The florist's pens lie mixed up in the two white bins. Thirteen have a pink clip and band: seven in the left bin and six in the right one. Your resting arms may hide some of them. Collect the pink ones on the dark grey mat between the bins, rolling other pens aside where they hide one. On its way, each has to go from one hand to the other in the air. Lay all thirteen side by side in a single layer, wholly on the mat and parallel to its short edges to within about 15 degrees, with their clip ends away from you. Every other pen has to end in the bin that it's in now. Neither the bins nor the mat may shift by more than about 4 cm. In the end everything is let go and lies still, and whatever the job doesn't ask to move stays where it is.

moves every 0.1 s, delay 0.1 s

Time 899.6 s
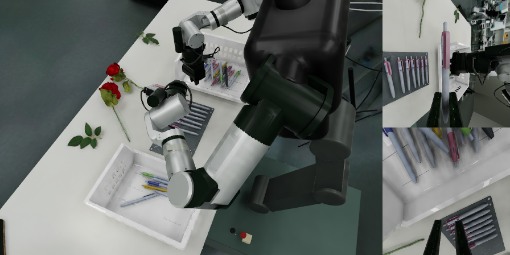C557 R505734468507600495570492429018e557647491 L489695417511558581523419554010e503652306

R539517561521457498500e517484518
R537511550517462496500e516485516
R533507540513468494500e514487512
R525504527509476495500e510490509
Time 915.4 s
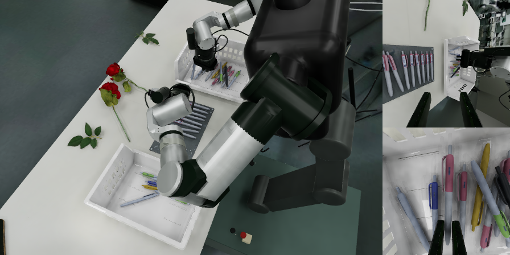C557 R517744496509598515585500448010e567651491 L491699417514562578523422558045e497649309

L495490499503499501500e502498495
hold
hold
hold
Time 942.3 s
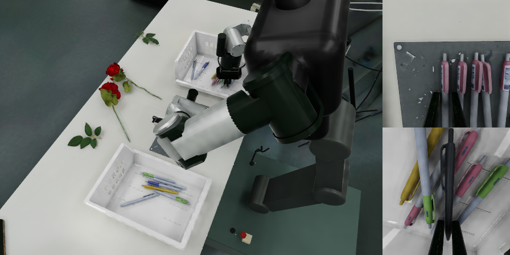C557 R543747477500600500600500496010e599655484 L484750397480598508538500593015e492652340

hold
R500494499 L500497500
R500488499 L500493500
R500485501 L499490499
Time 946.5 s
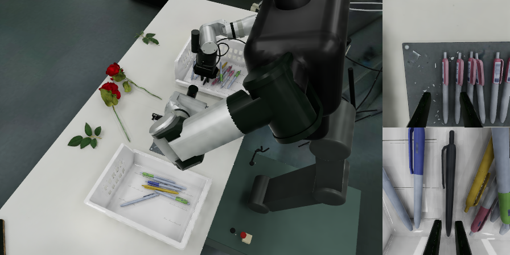C557 R516748482500600500592500462019e576661482 L485745397481598508538500592044e490650339

hold
hold
R500495500
R500489500
R499485500
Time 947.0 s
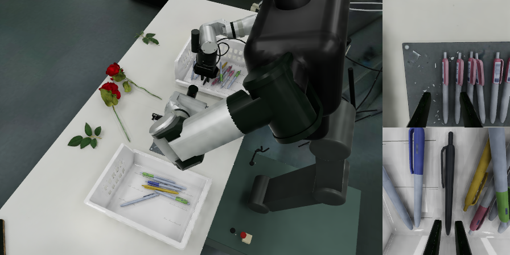C557 R516746482500600500592500462019e576660482 L485745397481598508538500592044e490650339

R500485500
R500488500
R500494501
R499498501
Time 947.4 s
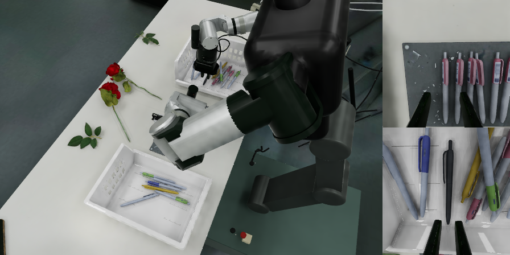C557 R516742482500600500592500462019e577659484 L485745397481598508538500592044e490650339

hold
hold
R506500505504497499500e503498502
R522502517512490497500e512494508
R539504526520482495500e522489513
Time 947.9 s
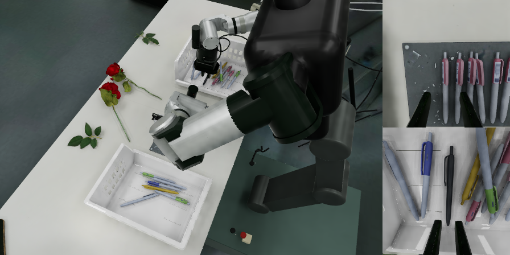C557 R518741484501600505594501466019e579658485 L485745397481598508538500592044e490650339

R546503526522478494500e526485515
R542500517517479495500e524485514
R529498509510485497500e517488509
R513499503504494499500e508495504
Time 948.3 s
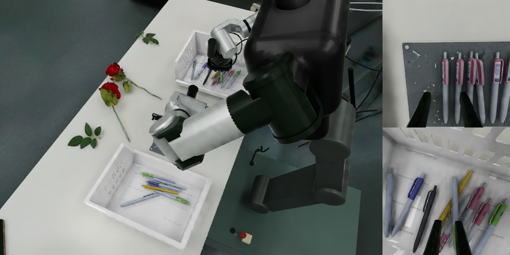C557 R534742493502595532600500493019e587653490 L485745397481598508538500592044e490650339

R502500500
hold
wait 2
R499504499
R500507499
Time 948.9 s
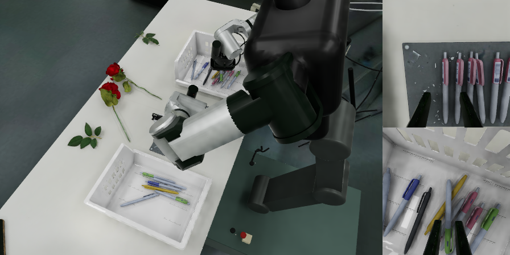C557 R536742494501594534600500496019e589652490 L485745397481598508538500592044e490650339

R501508500
R500507501
R500506500
R500506500
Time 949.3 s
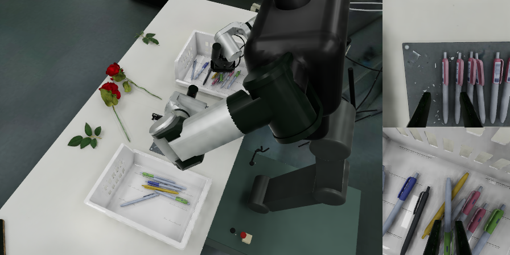C557 R536745493501594534600500496019e588654489 L485745397481598508538500592044e490650339

R500504500
R499502501500500500482
R499501501500499500482
R499500500500500500492
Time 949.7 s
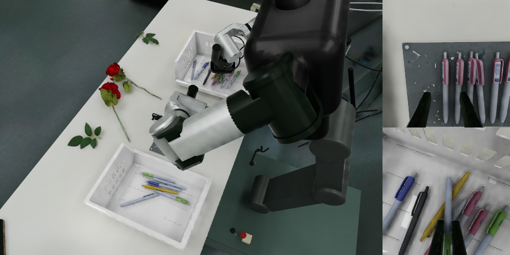C557 R536746493501594534600500497010e588654489 L485745397481598508538500592044e490650339

R500500500500500500492
R500500500500500500492
R500494500
R500488500
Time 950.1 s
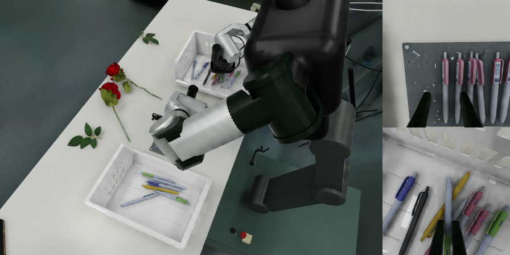C557 R536746493501594534600500497010e588654489 L485745397481598508538500592044e490650339

R500485500
R500490501
R500496501
hold
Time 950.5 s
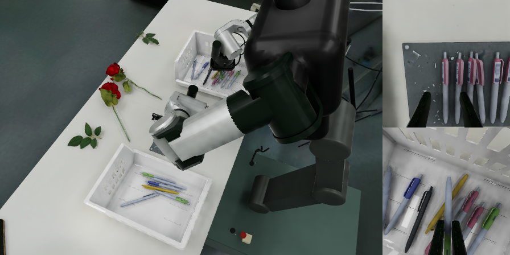C557 R536742493501594534600500497010e589652491 L485745397481598508538500592044e490650339

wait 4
R496502502e495501500
R484506507500502499492e481502501
R470508513500504499492e466502501
R459505516500505501492e459500501
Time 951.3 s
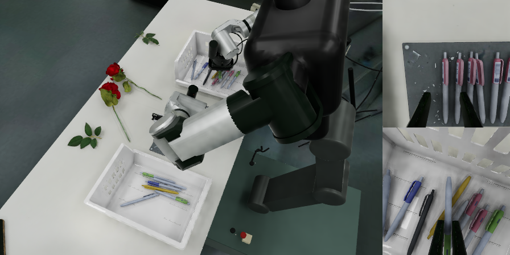C557 R533743495503594534600499494010e584652491 L485745397481598508538500592044e490650339

R460501517501505501492e461497500
R471498512501503501492e473497500
R486498505e488498500
R497500500
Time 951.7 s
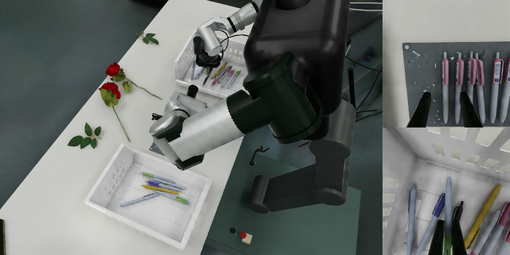C557 R520744501504594534599500488010e572652491 L485745397481598508538500592044e490650339

hold
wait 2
R499503500
R499505500
R500505500
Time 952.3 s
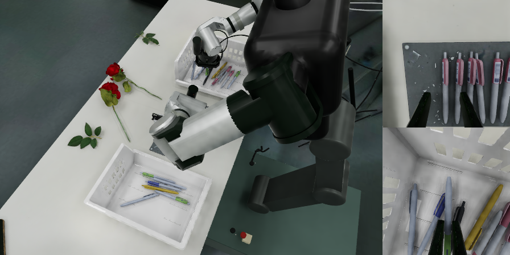C557 R520744501504594534599500488010e571652491 L485745397481598508538500592044e490650339

R500503500
R499501500500500500514
R499501500500500500506
hold
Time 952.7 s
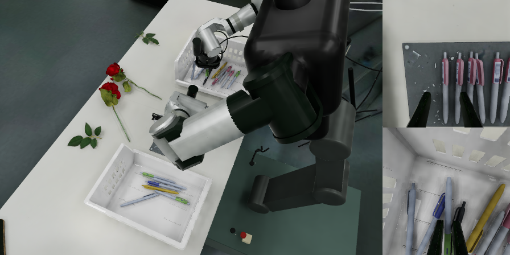C557 R520745501505594534599500488015e570652490 L485745397481598508538500592044e490650339

hold
hold
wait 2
R500494500
R500488500
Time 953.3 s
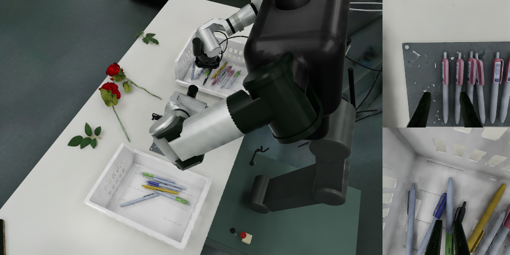C557 R520745501504594534599500488016e570652490 L485745397481598508538500592044e490650339

R500488501
R501494501
R502498500
hold
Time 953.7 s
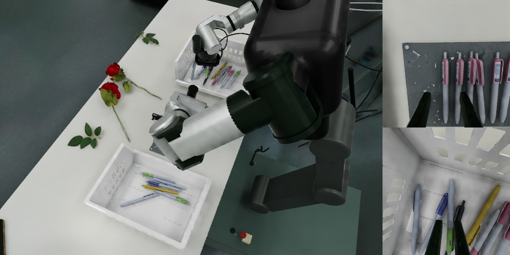C557 R519742501504594534599500488016e571651492 L485745397481598508538500592044e490650339

hold
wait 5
R508499493494504502500e511496505
R522492479484511505500e529486515
R525488478483512505500e533482516
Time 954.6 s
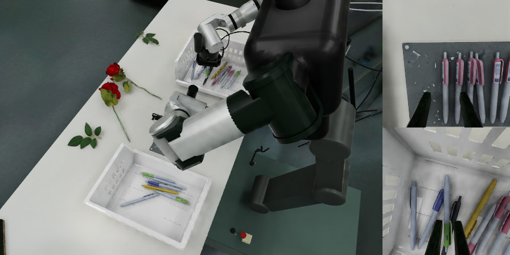C557 R522741497504597526598501483016e574650493 L485745397481598508538500592044e490650339

R514492491492505503500e518490508
R503498499
hold
hold
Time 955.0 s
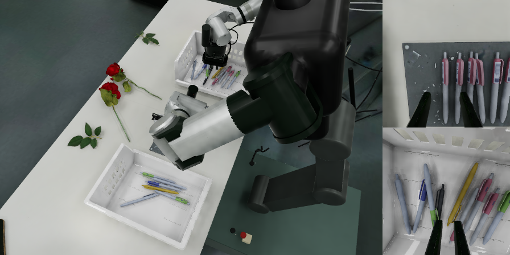C557 R527738493502599515597502475016e582646497 L485745397481598508538500592044e490650339

hold
R504504495497502501500e504500500
R516511483490508503500e516500499
R528517471483515504500e529500498
R534517468481518505500e535498497
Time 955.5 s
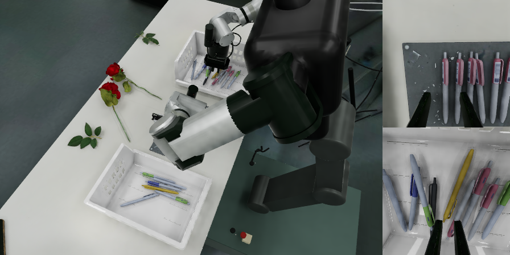C557 R530741488498600504594503467016e585646496 L485745397481598508538500592044e490650339

R530512473484518505500e533496497
R521506484490513503500e522496498
R510502494496506501500e510498499
R502500500
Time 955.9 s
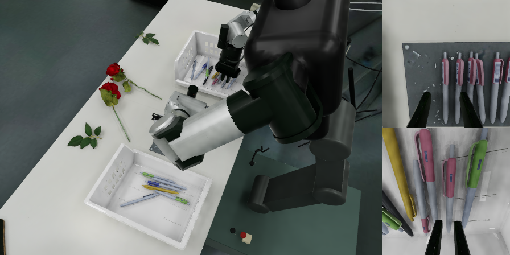C557 R540745479491599486585500447016e596645495 L485745397481598508538500592044e490650339

hold
hold
hold
R500504500
R500508500500499500500
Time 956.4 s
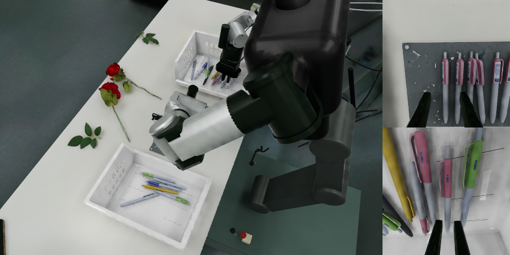C557 R540745479491599486585500447016e596645495 L485745397481598508538500592044e490650339

R500510498
R500509498
R500505499500499500485
R501502500500499500485
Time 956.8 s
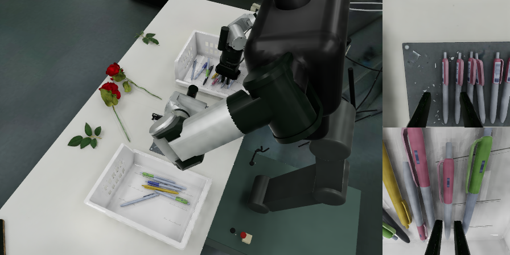C557 R540748479491599485585500447013e596646494 L485745397481598508538500592044e490650339

R500501500500500500491
R501501499500500500492
R501501499500500500492
R501495499
R501488500
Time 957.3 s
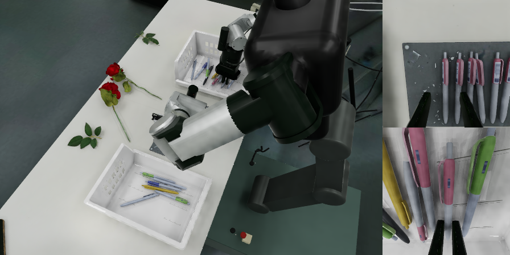C557 R540749479491598485585500448010e596647494 L485745397481598508538500592044e490650339

R500485501
R500485501
R501487500
R501493500
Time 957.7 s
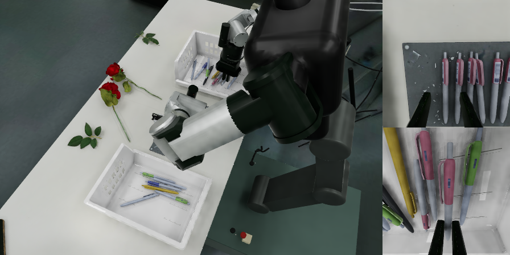C557 R540743479491598485585500448010e597643496 L485745397481598508538500592044e490650339

R500498500
hold
hold
L504499502502500498500e501501497
L514496506506500492500e501501490
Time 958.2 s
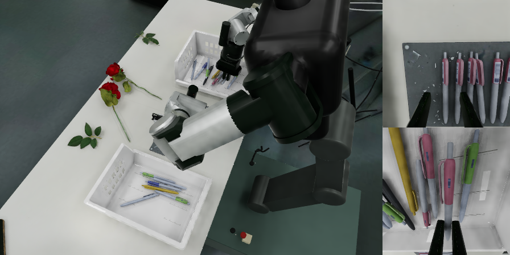C557 R540742479491598485585500448010e597642497 L485745397481598508538500592044e490650338

L525490512511499485500e503502480
L529479520517499481500e504502472
L525465526523499480500e506501466
L515451528528497483500e508499461
